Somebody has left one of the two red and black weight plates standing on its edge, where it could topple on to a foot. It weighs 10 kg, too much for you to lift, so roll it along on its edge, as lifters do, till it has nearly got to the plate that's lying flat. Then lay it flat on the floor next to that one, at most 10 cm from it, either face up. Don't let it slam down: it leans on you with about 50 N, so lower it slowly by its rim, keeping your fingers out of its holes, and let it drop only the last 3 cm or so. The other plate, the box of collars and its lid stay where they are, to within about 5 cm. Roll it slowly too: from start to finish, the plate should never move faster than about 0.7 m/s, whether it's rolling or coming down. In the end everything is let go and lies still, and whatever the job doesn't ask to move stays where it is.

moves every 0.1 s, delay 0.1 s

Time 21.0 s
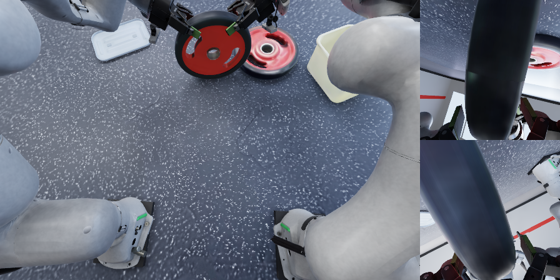C571 R506617395418544463524467409087e574557305 L492618393584550477503538593087e421535300

R500500500500500500460 L500500500500500500460
R500500500500500500460 L500500500500500500460
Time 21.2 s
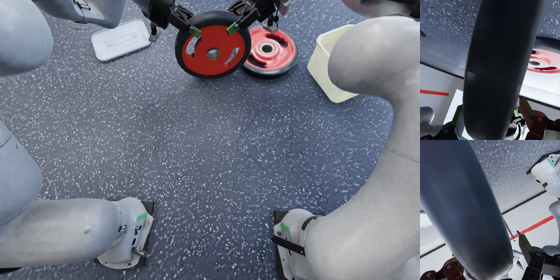C571 R506617395419544461524465409078e574558306 L492618393583549473505542591079e420537302

R505501495499502500460 L500499499499500500460
R502500494499500499460 L500500500498501500460
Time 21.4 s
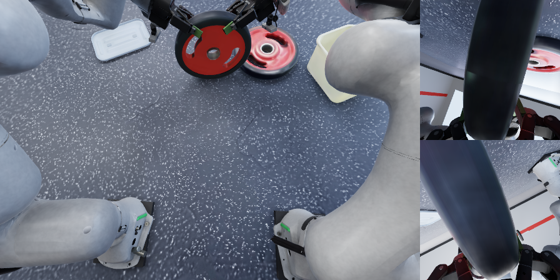C571 R506617396418543463523466409063e574559306 L492618393583549474504540591068e420536302

R502500493498498499460 L500500499498501500460
R502500493498498499460 L500500499498501500460
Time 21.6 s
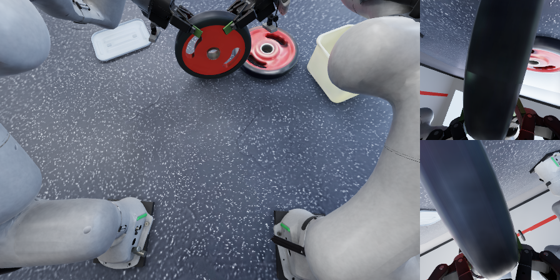C571 R506617396418544464522466408063e574558305 L492618393583549474504541591068e420537302

R502500489500498499490 L501500495500501500490
R503500485501497499490 L501500491501501500490
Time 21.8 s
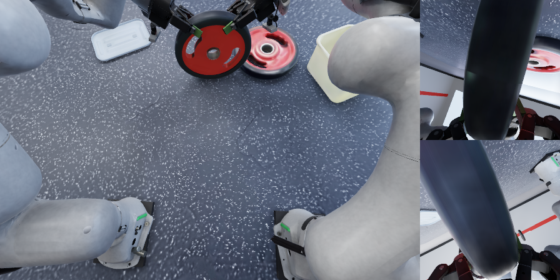C571 R506617396418544464522466408063e574557305 L492618393583549474505540591068e420537302

R503501476503497499490 L502500482504501501490
R504501468504496499490 L503501475506501501490
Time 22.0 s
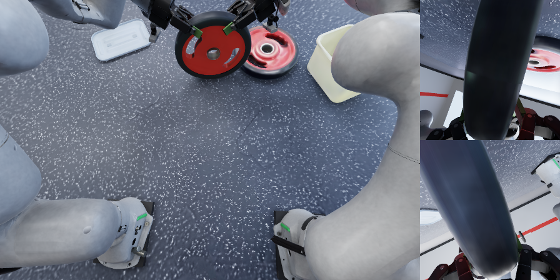C571 R506617395418545466522469407062e574554304 L492618392583550475505539592068e421535300

R504503461505495499490 L504502468509501502490
R504505459506495499490 L504503466509500502490
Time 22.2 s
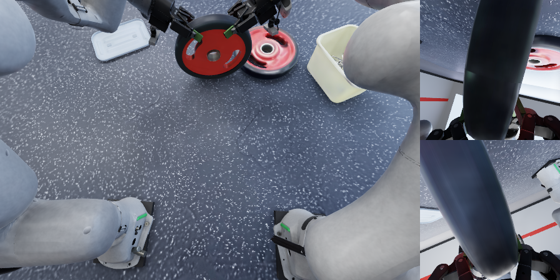C571 R506617391418548467523475406062e574547300 L492618388582552478505533594068e421531296

R503507459505495499490 L504504466509501502490
R502508461505496499490 L504505469508501502490
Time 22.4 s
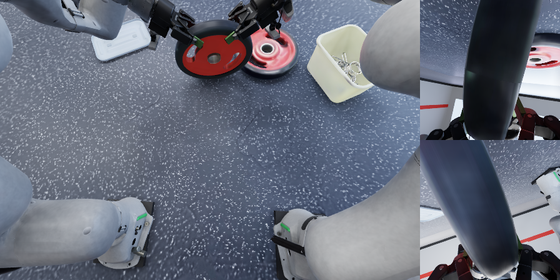C571 R507617385419550469525481405063e574540295 L493618383582555483504524597068e422526290

R502510464506496499490 L504506471508501502490
R501511465506496499490 L504507471509500501490
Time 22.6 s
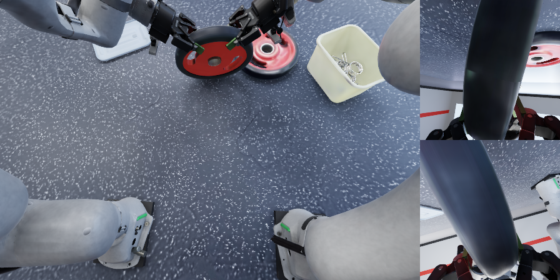C571 R508618380420552471526487404064e574535290 L493619378581557486504517598068e423522284

R501513465507497499490 L504508471509500501490
R500514467507498500490 L504509473509500501490
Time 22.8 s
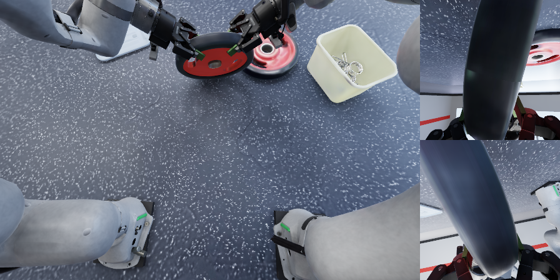C571 R508619375420554474528494404065e574530285 L494620373581559491504509599068e424519279

R500515469508499500490 L504509474509501502490
R500515470508499500490 L504510475510500502490
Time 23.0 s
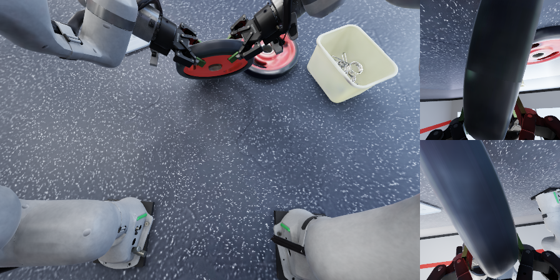C571 R509620370420555477528501404065e573526280 L494622369580560496504501600068e425516273

R500516471509499500490 L504511476510500501490
R499516472509499500490 L504511477510500501490
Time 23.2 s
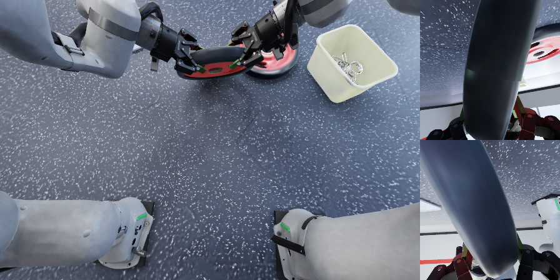C571 R509622365419556482528509404066e573523275 L495624364579561500505493600068e425515269

R499516475509499500490 L503511479510500501490
R499516476509499500490 L503511480510500501490
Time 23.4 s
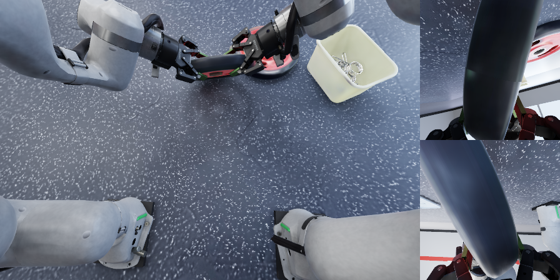C571 R510625361419557486528517406066e572520271 L495626360579561505505486599069e426513264

R499516478509499500490 L503511482510500501490
R498515480509500500490 L503511483510500501490
